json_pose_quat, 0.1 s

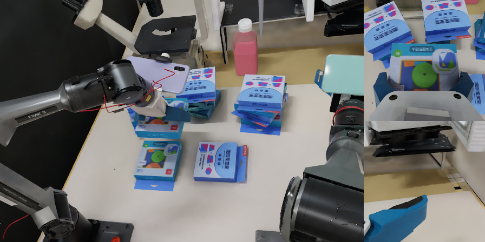R 370 -379 165, 92 -24 -29, -25 -97 1, 128. L 278 82 144, 53 0 -85, -3 -100 -2, 119. Camera -256 -188 761, 62 26 -74, 16 -97 -21
{"right": {"position": [0.370, -0.379, 0.165], "rotation": [0.079, 0.798, -0.099, 0.589], "gripper": 0.128}, "left": {"position": [0.278, 0.082, 0.144], "rotation": [0.007, -0.962, 0.017, -0.273], "gripper": 0.119}}

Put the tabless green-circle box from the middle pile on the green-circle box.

{"right": {"rotation": [0.079, 0.798, -0.098, 0.589]}, "left": {"position": [0.233, 0.121, 0.114], "rotation": [-0.001, -0.960, 0.008, -0.279], "gripper": 0.080}}
